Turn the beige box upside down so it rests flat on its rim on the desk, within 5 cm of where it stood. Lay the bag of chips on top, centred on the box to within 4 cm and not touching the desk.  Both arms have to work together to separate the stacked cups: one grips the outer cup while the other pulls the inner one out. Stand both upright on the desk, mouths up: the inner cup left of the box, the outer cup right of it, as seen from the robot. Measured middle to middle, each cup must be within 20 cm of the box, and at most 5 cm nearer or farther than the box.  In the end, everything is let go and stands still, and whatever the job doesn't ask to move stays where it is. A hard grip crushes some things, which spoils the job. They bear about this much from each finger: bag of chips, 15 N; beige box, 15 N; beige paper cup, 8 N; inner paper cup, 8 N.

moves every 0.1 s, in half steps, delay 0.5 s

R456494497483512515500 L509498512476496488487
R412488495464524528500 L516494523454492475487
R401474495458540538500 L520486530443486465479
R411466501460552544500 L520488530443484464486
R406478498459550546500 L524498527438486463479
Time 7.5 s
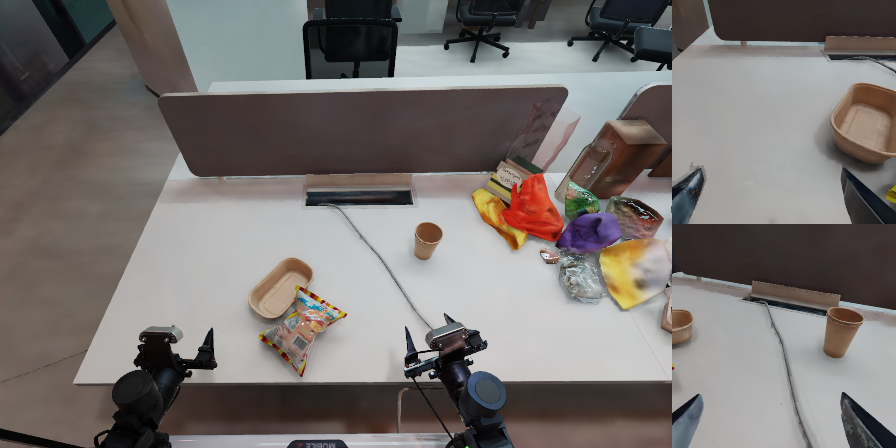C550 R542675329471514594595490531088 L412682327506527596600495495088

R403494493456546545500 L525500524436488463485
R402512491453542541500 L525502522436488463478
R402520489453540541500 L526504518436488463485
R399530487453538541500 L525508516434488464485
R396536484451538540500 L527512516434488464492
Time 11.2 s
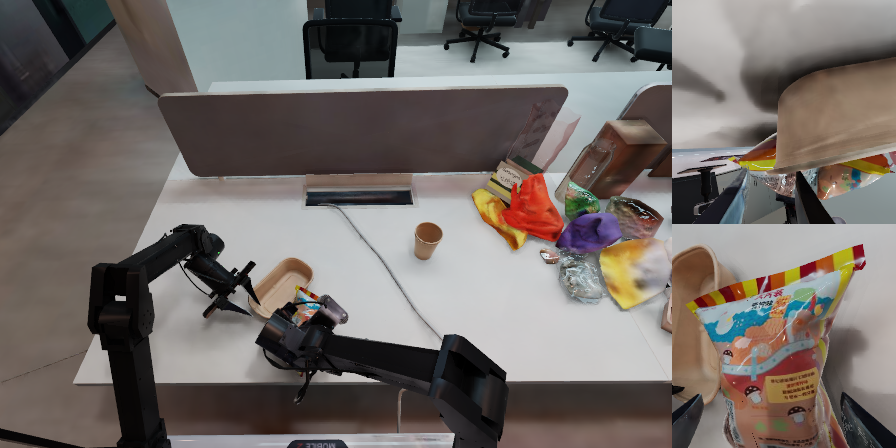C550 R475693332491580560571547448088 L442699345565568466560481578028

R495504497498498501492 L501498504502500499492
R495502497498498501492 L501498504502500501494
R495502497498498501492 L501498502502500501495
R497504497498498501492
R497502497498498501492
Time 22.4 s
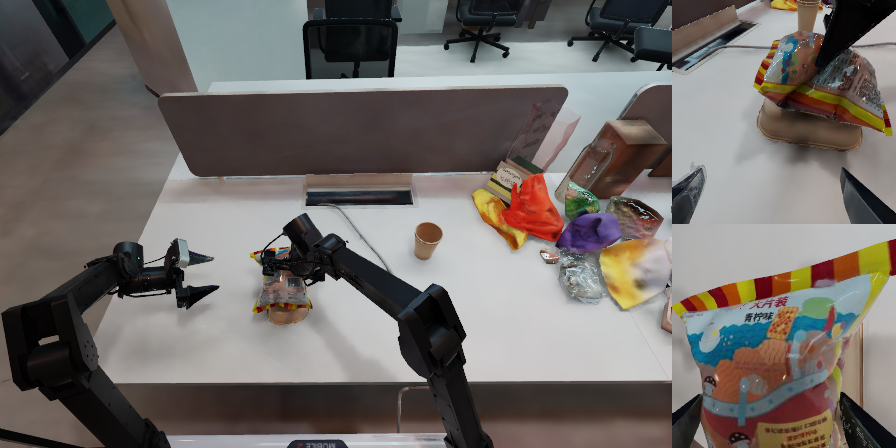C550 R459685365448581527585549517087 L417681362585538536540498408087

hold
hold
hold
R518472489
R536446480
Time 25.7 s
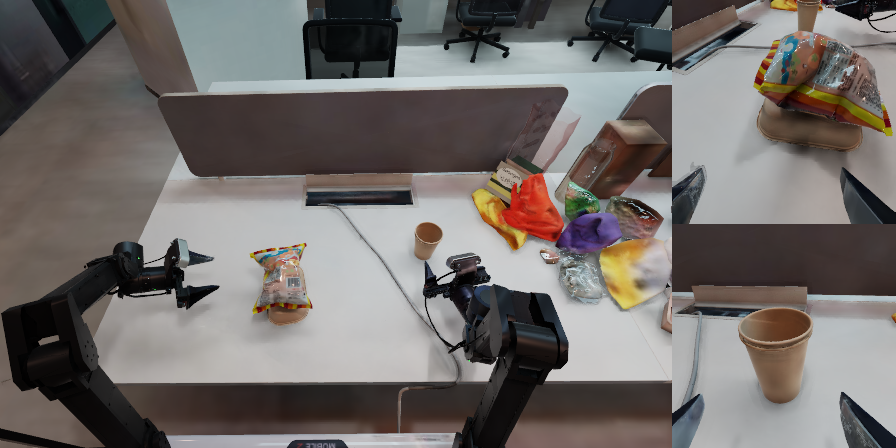C550 R562689379475513596597503525087 L417681362585538536540498408087

R499502496
hold
hold
hold
hold
R495516526
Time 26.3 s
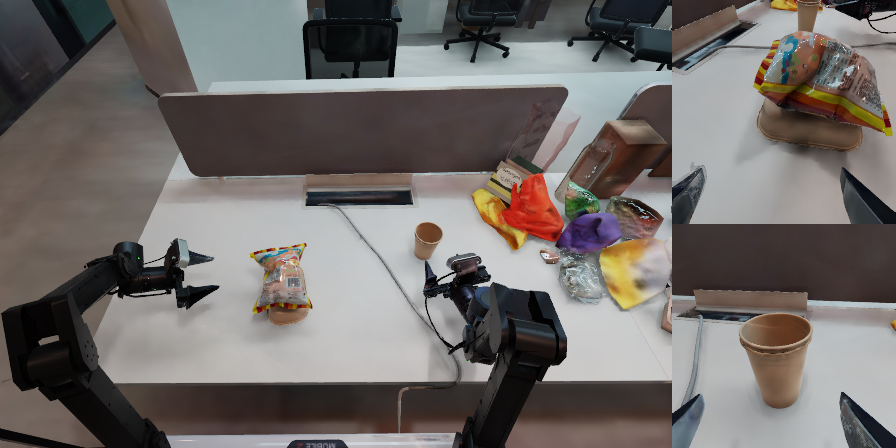C550 R562689379475511596597502525087 L417681362585538536540498408087

R488532555
R484536571
R484530571
R485520568500504500495
R484518564496504501495
R489510551496502501495
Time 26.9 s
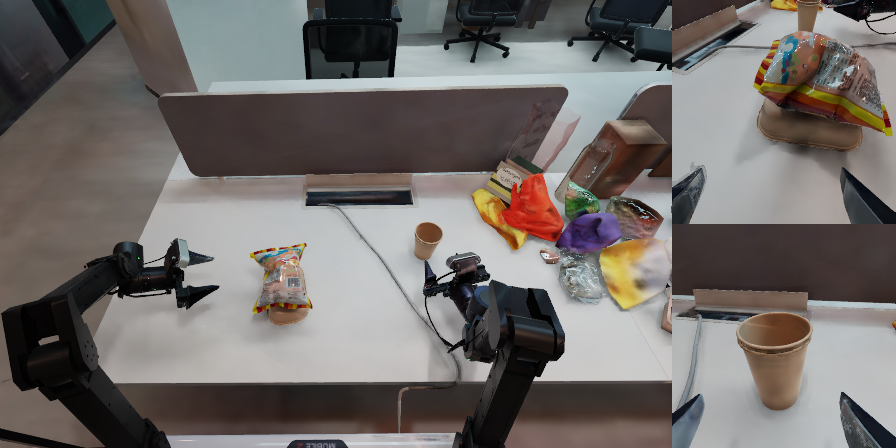C550 R561691381474511596597502526087 L417681362585538536540498408087

R494510539496502501495
R497508521496502501495
R500506508496504501495
R501504502498502501495
R501502502498502501495
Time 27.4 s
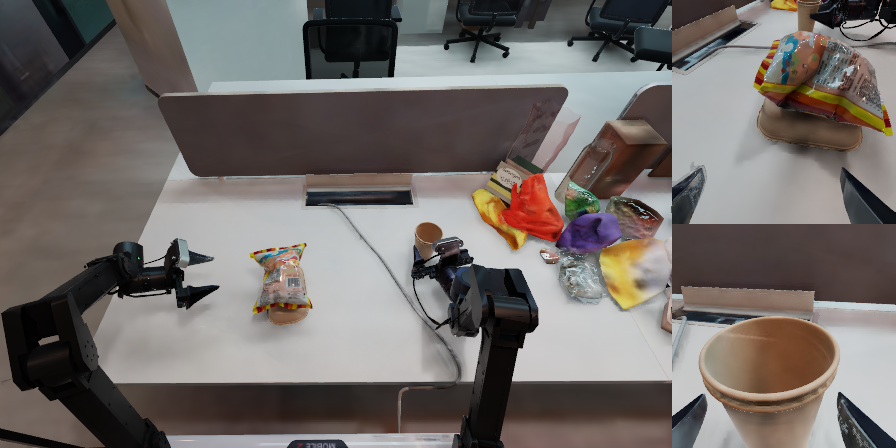C550 R557696397473510596596501527083 L417681362585538536540498408087

R501502502498502501495
R501502502498502501495
R499500502498500501495
R499500502500500500495
hold
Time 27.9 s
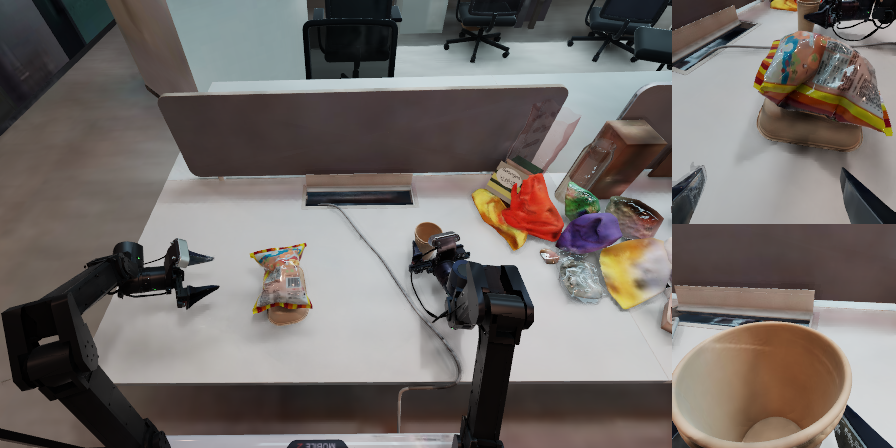C550 R556697401474511596597501526075 L417681362585538536540498408087

hold
hold
hold
hold
hold
